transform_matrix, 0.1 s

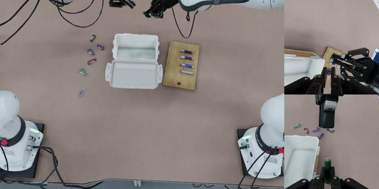R 561 -21 201, 0 66 -75, 100 5 5, 13. L 554 55 266, 0 -68 -73, 33 -69 64, 12. Camera -271 -11 1123, 41 1 -91, 3 -100 1
right matrix: -0.066 0.998 0.004 0.561 0.752 0.048 0.657 -0.021 0.656 0.046 -0.754 0.201; gripper: 0.013
left matrix: 0.943 0.333 -0.005 0.554 0.241 -0.692 -0.680 0.055 -0.230 0.640 -0.733 0.266; gripper: 0.012

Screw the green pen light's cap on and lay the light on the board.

right matrix: 0.000 1.000 -0.004 0.564 0.707 0.003 0.707 -0.020 0.707 -0.003 -0.707 0.212; gripper: 0.000
left matrix: 0.937 0.350 0.002 0.565 0.249 -0.662 -0.707 0.046 -0.246 0.663 -0.707 0.265; gripper: 0.000
